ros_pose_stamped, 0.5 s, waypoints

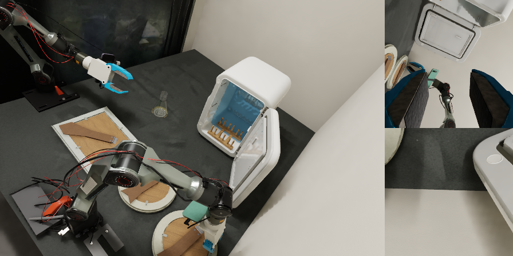R 352 -626 54, 24 -19 -95, 89 43 14, 25. L 277 60 227, 54 -84 -1, 36 22 91, 49. Camera -44 -707 863, 52 50 -69, 83 -50 27
right_pose: {position: {x: 0.3522, y: -0.6260, z: 0.0541}, orientation: {x: 0.533, y: 0.832, z: -0.013, w: 0.154}}
right_gripper: {position: 0.0246}
left_pose: {position: {x: 0.2774, y: 0.0600, z: 0.2275}, orientation: {x: 0.623, y: 0.343, z: 0.049, w: 0.702}}
left_gripper: {position: 0.0490}

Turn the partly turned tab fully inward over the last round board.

right_pose: {position: {x: 0.3578, y: -0.6482, z: 0.0595}, orientation: {x: 0.446, y: 0.882, z: -0.020, w: 0.152}}
right_gripper: {position: 0.0245}
left_pose: {position: {x: 0.2780, y: 0.0600, z: 0.2278}, orientation: {x: 0.621, y: 0.344, z: 0.046, w: 0.703}}
left_gripper: {position: 0.0492}
